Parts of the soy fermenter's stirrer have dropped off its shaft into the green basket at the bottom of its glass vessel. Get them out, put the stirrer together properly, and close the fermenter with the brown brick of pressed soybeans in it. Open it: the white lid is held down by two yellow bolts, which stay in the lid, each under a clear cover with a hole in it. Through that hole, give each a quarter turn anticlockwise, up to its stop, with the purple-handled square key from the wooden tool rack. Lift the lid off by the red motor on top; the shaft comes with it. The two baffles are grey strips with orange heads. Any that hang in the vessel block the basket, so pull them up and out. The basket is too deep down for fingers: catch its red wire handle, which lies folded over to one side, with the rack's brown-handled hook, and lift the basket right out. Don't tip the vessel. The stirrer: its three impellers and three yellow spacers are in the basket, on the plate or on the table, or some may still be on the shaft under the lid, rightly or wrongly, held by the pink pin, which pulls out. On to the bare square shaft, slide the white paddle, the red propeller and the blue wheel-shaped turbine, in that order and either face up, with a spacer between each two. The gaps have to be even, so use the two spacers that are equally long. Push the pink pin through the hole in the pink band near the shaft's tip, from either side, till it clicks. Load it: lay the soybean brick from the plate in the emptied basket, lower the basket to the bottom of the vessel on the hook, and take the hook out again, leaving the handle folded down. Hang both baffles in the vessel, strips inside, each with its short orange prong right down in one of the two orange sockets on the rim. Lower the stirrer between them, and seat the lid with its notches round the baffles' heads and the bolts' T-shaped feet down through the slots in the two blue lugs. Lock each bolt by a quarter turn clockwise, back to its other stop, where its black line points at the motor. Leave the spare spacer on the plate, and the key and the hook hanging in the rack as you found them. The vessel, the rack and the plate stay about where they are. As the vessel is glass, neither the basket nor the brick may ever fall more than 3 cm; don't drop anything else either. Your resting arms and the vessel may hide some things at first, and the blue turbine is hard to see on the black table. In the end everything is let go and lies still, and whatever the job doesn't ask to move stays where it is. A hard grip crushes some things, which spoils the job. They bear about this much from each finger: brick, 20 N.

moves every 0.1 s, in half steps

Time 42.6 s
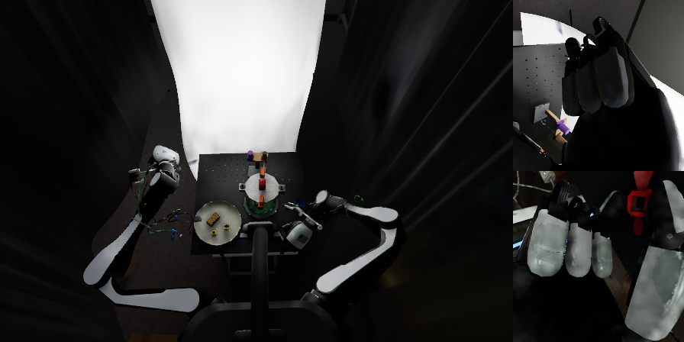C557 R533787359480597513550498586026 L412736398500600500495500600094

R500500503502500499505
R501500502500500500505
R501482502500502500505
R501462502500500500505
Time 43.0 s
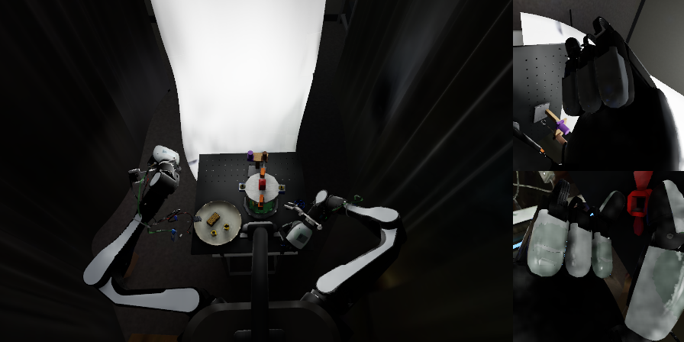C557 R533786359482597513551498586026 L412736398500600500495500600094

R498446501501500502505
R498438501
R500456500
R500476500
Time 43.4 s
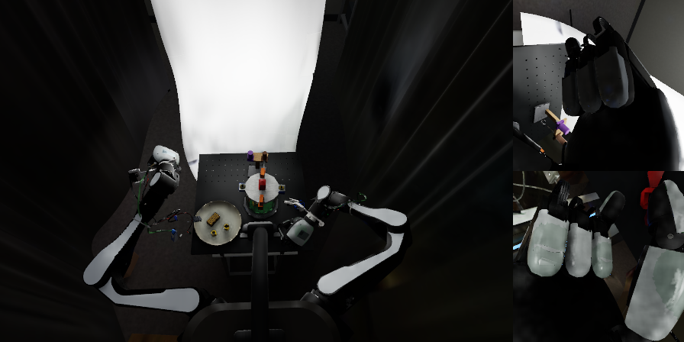C557 R532778359481597514551498586027 L412736398500600500495500600094

R500490497
R499494496
R499494496
R499494496
R497496497
hold
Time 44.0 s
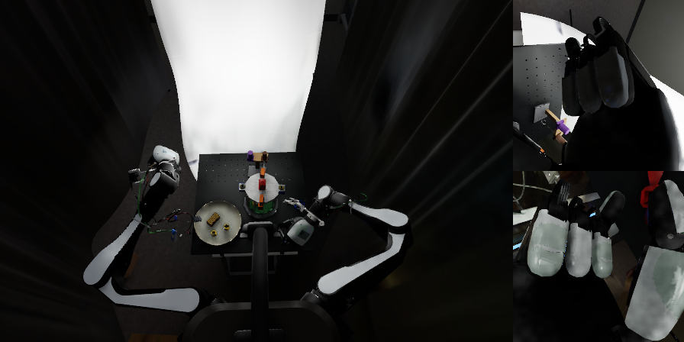C557 R533778359481597514551497586027 L412736398500600500495500600094

hold
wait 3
R498474504500502500525
R495448510499506498525
R490418516500510500520
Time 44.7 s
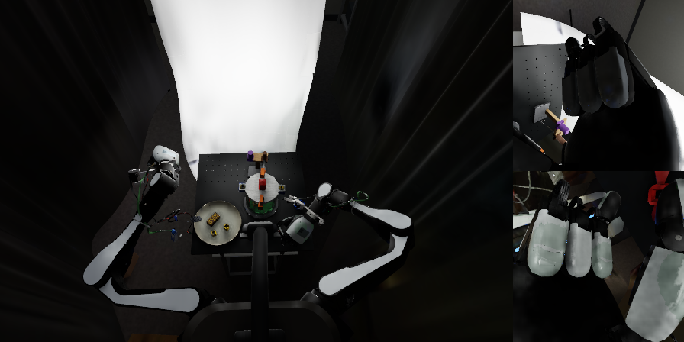C557 R532772360484598512554499584042 L412736398500600500495500600094

R489400520501512502513
R488392523503512503509
R490390525504514505506
R488390526504514505505
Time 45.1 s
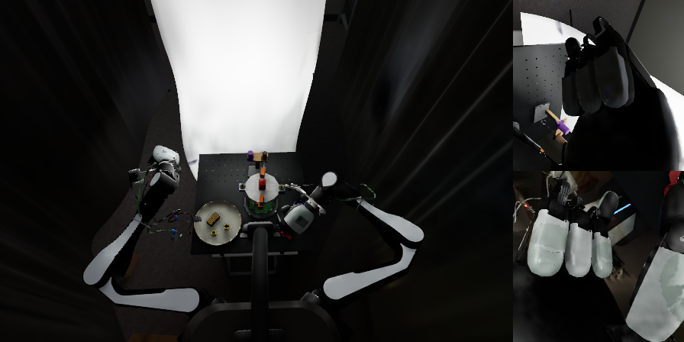C557 R530753363486598511562500579047 L412736398500600500495500600094

R488390526504512505505
R484392530504514505505
R479394534503518503505
R468412549501530502505
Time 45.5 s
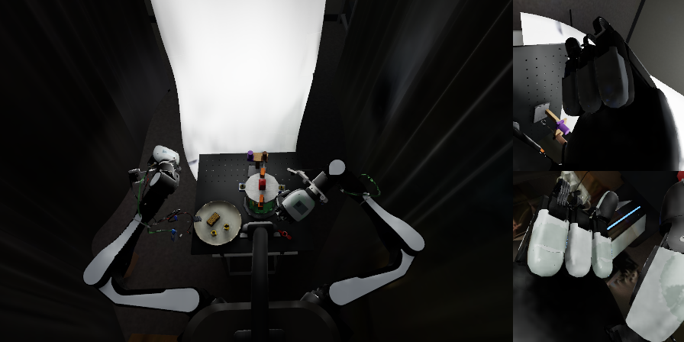C557 R529734368489599510572501569048 L412736398500600500495500600094

R457430564498540501505
R446468581496554498500
R440498592493564495500
R438524593492566494500
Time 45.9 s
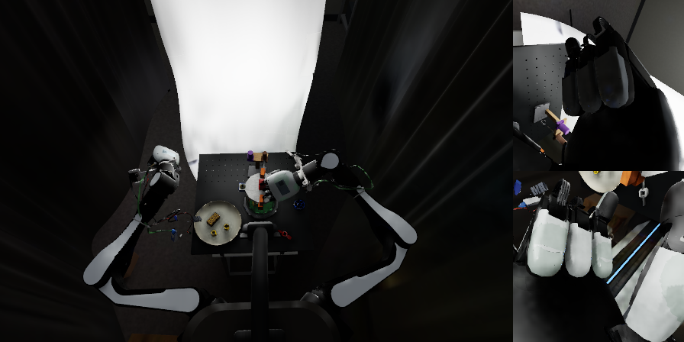C557 R520730383495600507594502534048 L412736398500600500495500600094

R438538591490564495500
R445538574490552495500
R450532562493540495500
R465520533497520497500
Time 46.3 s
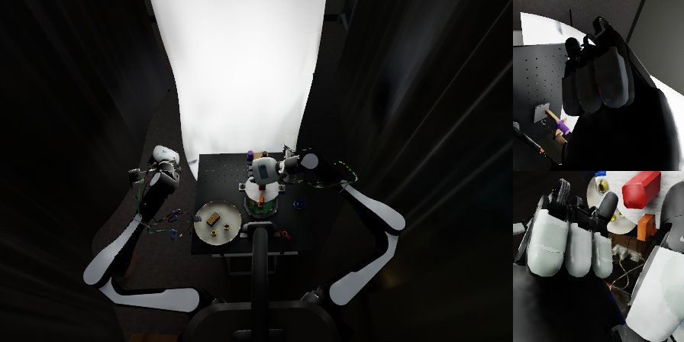C557 R513735397499600501600501498048 L412736398500600500495500600094

R478508511
R492504499
hold
hold
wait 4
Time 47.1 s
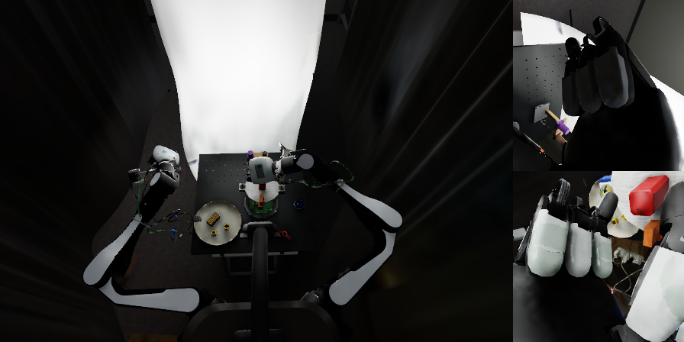C557 R511736398499600501600501498048 L412736398500600500495500600094

R495516491
R491534481
R493544480499498498500
R496546483
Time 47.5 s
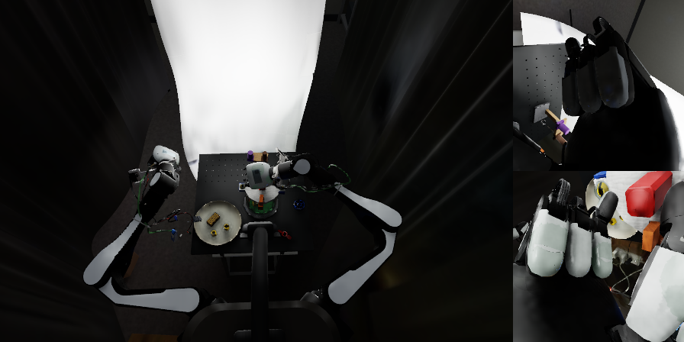C557 R509742395500600501600500499048 L412736398500600500495500600094

R502540493
R503536495
R502522496
R503510497
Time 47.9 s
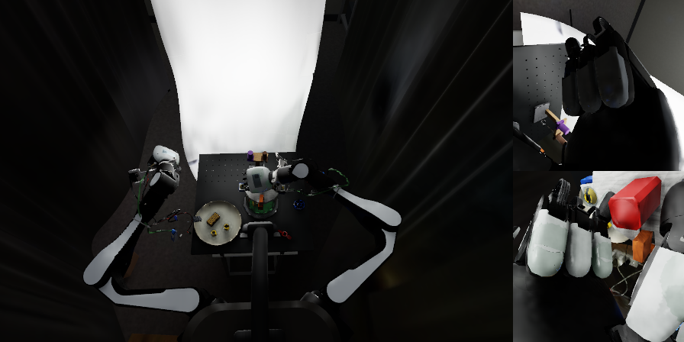C557 R509747395500600501600500499048 L412736398500600500495500600094

hold
hold
hold
R502498499500502500460
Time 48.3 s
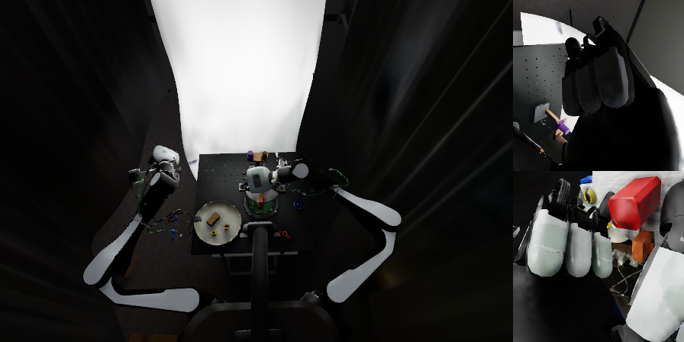C557 R509748395500600500600500499044 L412736398500600500495500600094

R502500499500502500460
R500500500502500499463
R500498500500500500478
R499498498500500500478
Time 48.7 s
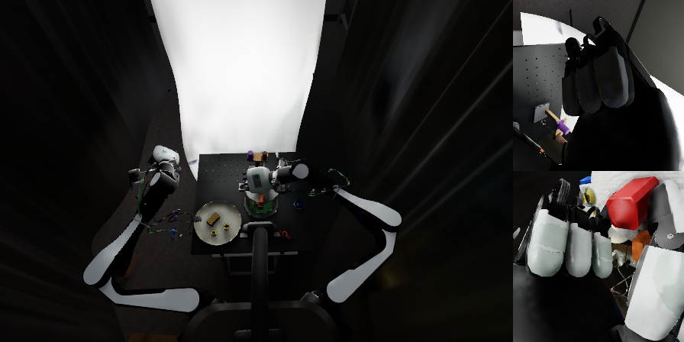C557 R509748395500600501600500498027 L412736398500600500495500600094

R500500500500500500478
R500494500
R500486500
R498476501
R497468503
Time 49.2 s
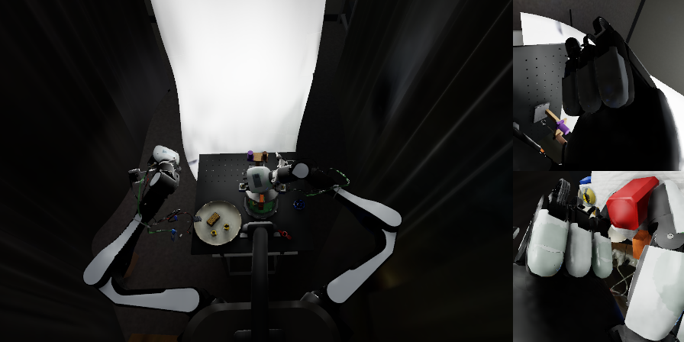C557 R509746394502600500600498498027 L412736398500600500495500600094

R497460503
R497454503
R498470504
R497484505
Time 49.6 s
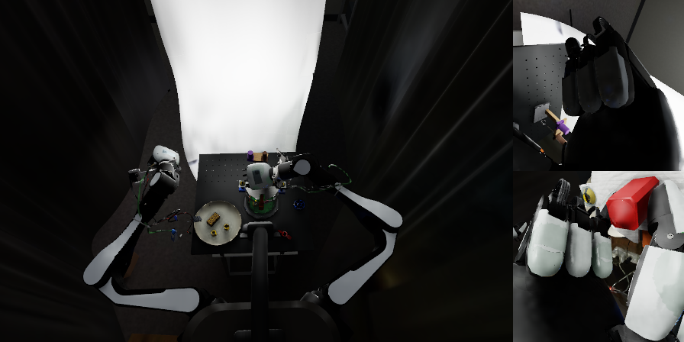C557 R509740394501600500600499498027 L412736398500600500495500600094

R497494503
R498496501
R498496501
R497496503
R498496501
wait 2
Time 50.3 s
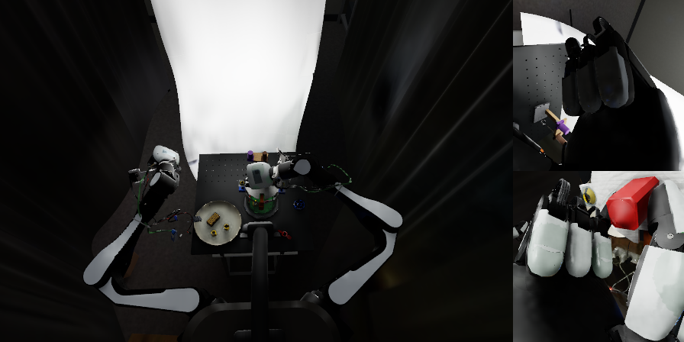C557 R509740394501600500600499498027 L412736398500600500495500600094

hold
hold
R500472500 L500500500500500500460
R501444502 L500500500500500500460
R498416504 L529498494495514494460
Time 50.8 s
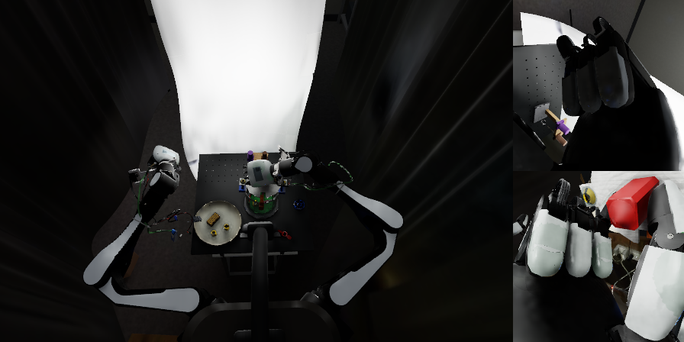C557 R510736394501600499600499498027 L412736398500600500495500600068

R500402506503502503490 L559496489491528489470
R504408505 L595490484487544482482
R511418504504502502490 L618488480483554478493
R542448503503508500490 L632488481482558476500
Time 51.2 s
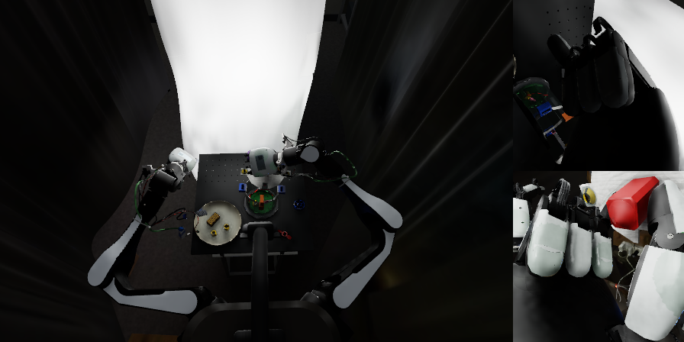C557 R512719394501600500600499495027 L433736394511598484530512594038

R569474504503512500490 L633492483480560477500
R607496505500518500490 L636498483479562476500
R634508505498524501490 L633502485480562477500
R647520508498526501490 L633506485480560480500
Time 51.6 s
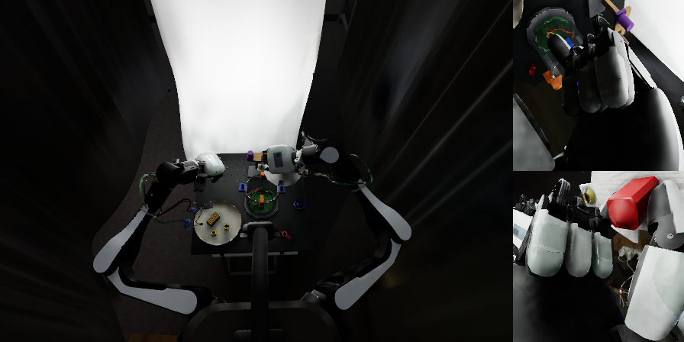C557 R527716395501600501599499487027 L457736389517593466567514573038

R647530508500526503490 L636508483479562481500
R645542509497526503490 L639510483477564480500
R644548507497524503490 L640512482476564481500
R644552507497524503490 L637514481476562484500
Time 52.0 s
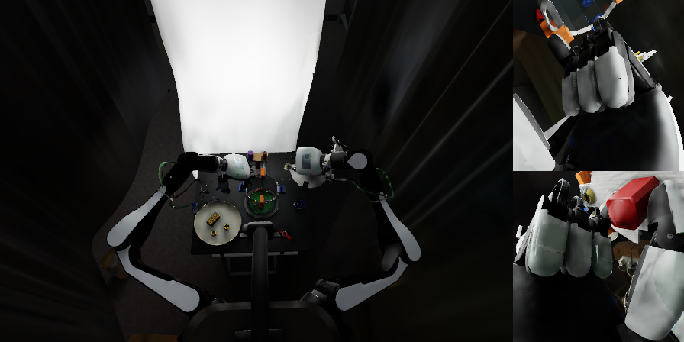C557 R555723397502600502596499472027 L486736384512583445595506530038

R644552507495526504490 L637516481478562484500
R637552506495524504490 L619516484482552489500
R630550504497522503490 L600514484485542492500
R608542502497520503490 L562510489492526497500
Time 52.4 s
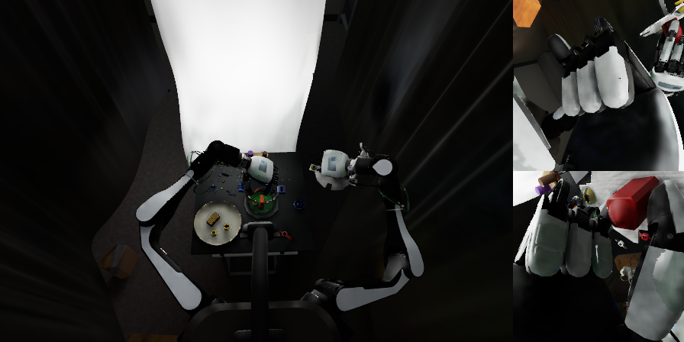C557 R580732399502600501591499459027 L506738381500576435600498498038

R585534500497516503490 L529506494496510501500
R547520499497508503490 L507504499
R517508498
hold
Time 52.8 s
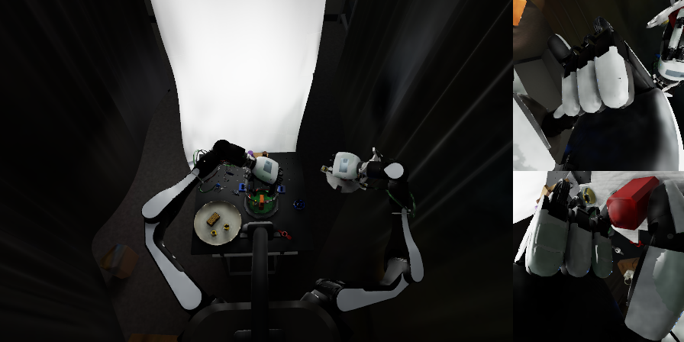C557 R589736399501600499588499453027 L508738381498575434600499495038

hold
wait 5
L502518496
L503538492
L502548490
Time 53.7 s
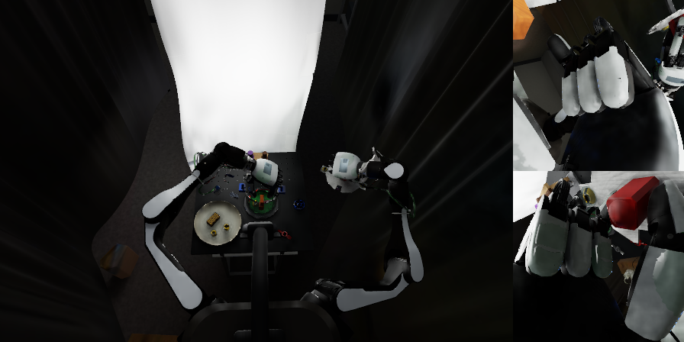C557 R589735399500600499589499454027 L508742381498575434600499496038

L501546492
L500538494
L499532498498500501500
L500518500
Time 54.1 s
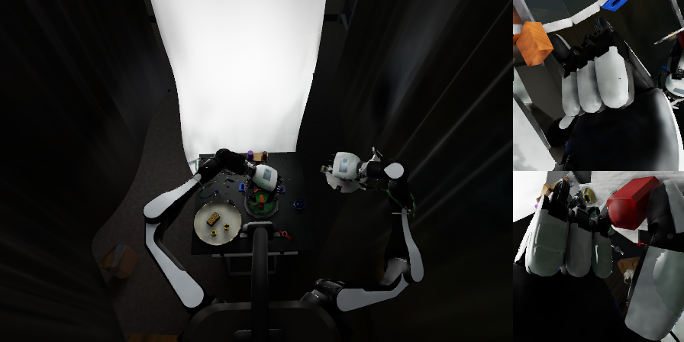C557 R589735399500600499589499454027 L508750380498575434600499495038

L502506499
L500504497
L502504499
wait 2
L500504497
hold
L500502500498500501463
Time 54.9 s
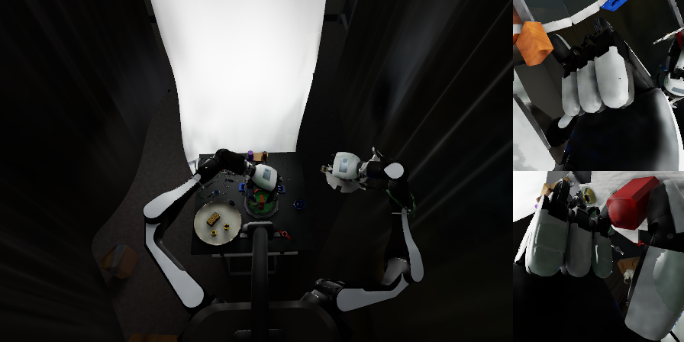C557 R589735399500600499589499454027 L507750380498574433600499496031

L500502500498500501463
L503500500500500500478
L501496502502500499492
L501496502502500499492
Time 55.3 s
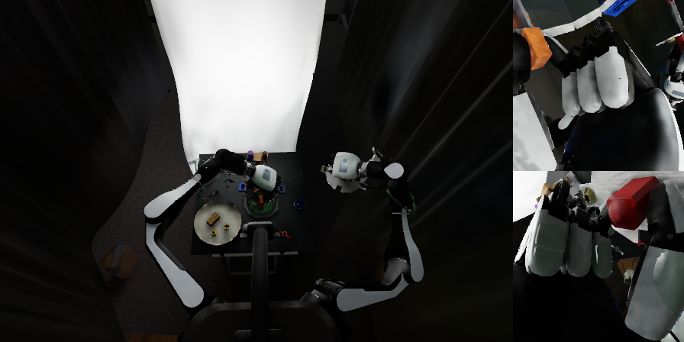C557 R589735399500600499589499454027 L507751380497574433600500496013

L501496502500500500492
L503474500
L502452499
L502422499
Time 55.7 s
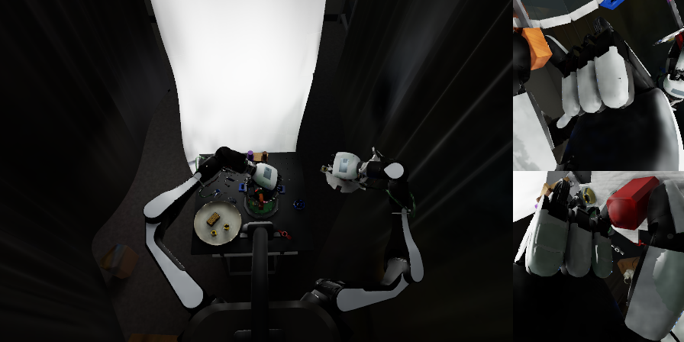C557 R589735399500600499589499454027 L507746380496574433600502496013

L503402500
L503400500502500496492
L501406502
L498434501503490497492
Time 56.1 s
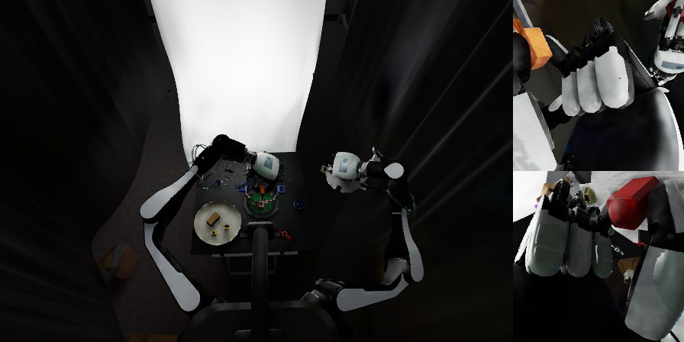C557 R589735399500600499589499454027 L508729380498574433600501498013

L499456498502482496492
L496480498502466499492
L489494496500454500492
L488496495503444497492
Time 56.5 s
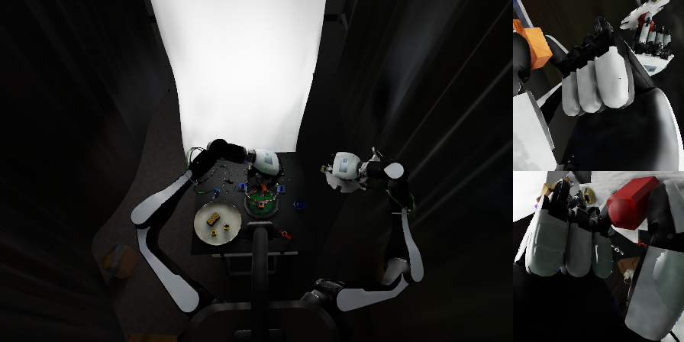C557 R589735399500600499589499454027 L509726380514574434597503524013

L485496492503440497492
L486494491505440496492
L488494489506442498492
L490494488506446498492
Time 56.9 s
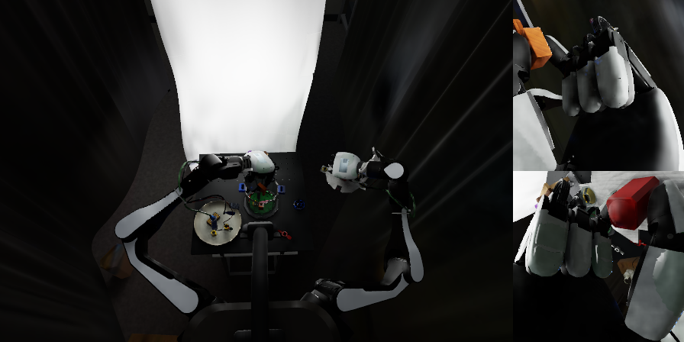C557 R589735399500600499589499454027 L507725379541575448577503564013

L493494485506450498492
L493498482504450499492
L494500481503448500492
L494502478500444503492
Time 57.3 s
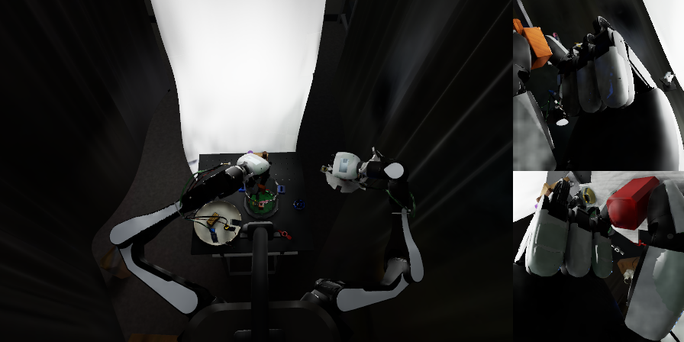C557 R589735399500600499589499454027 L505725379560574471544500590013

L494502478500440506492
L494504481500446506492
L504504480500458506492
L505522485500472506492
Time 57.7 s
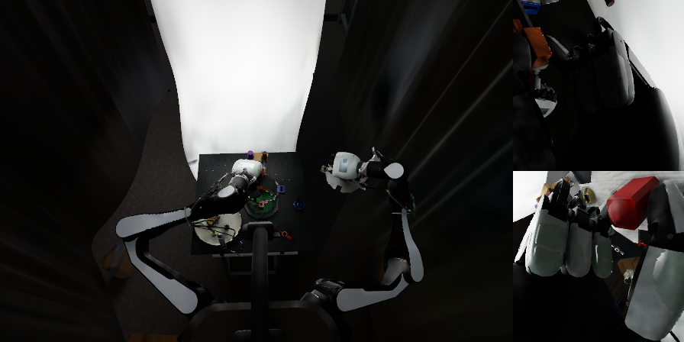C557 R589735399500600499589499454027 L504725378566575495508500600013

L505538490501484504492
L503566492498494504492
L499584493
L496580498
